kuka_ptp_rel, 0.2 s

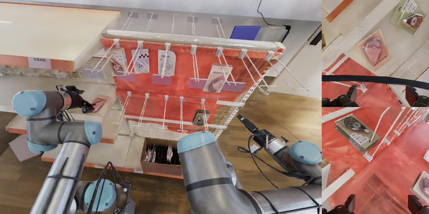R joints 13 -122 133 -36 -18 -109, 405 -339 893, 86 49 -13, -26 64 72, 88. L joints 97 -127 127 -136 -95 49, 379 460 953, 72 0 -69, 48 72 50, 83. Camera -66 57 1478, 64 4 -77, 10 -99 3

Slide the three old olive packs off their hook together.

R: PTP_REL {A1 7.00, A2 7.62, A3 1.46, A4 2.86, A5 7.67, A6 -0.04}
L: PTP_REL {A1 5.32, A2 4.73, A3 -2.50, A4 0.93, A5 -1.92, A6 17.10}
L: GRIP(77.6)
